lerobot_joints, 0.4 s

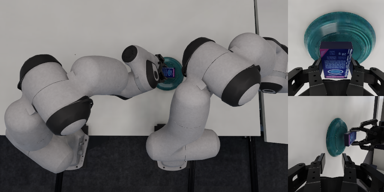R joints 3 34 -60 -135 56 85 48, 288 -431 113, 17 82 -54, 11 53 84, 32. L joints -35 25 -22 -132 -70 171 -119, 321 -214 68, -2 -47 -88, 100 -2 -1, 48. Camera 77 -117 1206, 11 0 -99, 0 -100 0
{"right_j1.pos": 3.2, "right_j2.pos": 33.6, "right_j3.pos": -59.7, "right_j4.pos": -135.5, "right_j5.pos": 56.1, "right_j6.pos": 85.3, "right_j7.pos": 48.4, "right_grip.pos": 38, "left_j1.pos": -35.2, "left_j2.pos": 24.7, "left_j3.pos": -22.3, "left_j4.pos": -131.9, "left_j5.pos": -70.2, "left_j6.pos": 171.5, "left_j7.pos": -119.4, "left_grip.pos": 56}

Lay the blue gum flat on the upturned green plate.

{"right_j1.pos": 3.2, "right_j2.pos": 33.6, "right_j3.pos": -59.7, "right_j4.pos": -135.5, "right_j5.pos": 56.1, "right_j6.pos": 85.3, "right_j7.pos": 48.4, "right_grip.pos": 38, "left_j1.pos": -34.8, "left_j2.pos": 29.8, "left_j3.pos": -23.5, "left_j4.pos": -128.0, "left_j5.pos": -74.1, "left_j6.pos": 174.8, "left_j7.pos": -115.3, "left_grip.pos": 9}
